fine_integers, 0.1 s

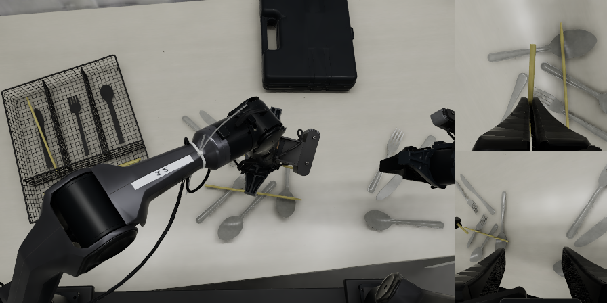R 234 -331 145, 24 49 -84, -5 -85 -52, 59. L 272 -96 102, 12 -17 -98, -93 33 -17, 4. Camera -2 0 849, 37 -3 -93, -3 -100 2
23429,-33138,14498,-25844,1521,-3020,5927,27206,-9570,10231,-17814,25633,-3278,388

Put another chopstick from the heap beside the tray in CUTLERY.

23455,-33115,14506,-25838,1530,-3030,5954,27195,-9554,10631,-17798,25625,-3456,0
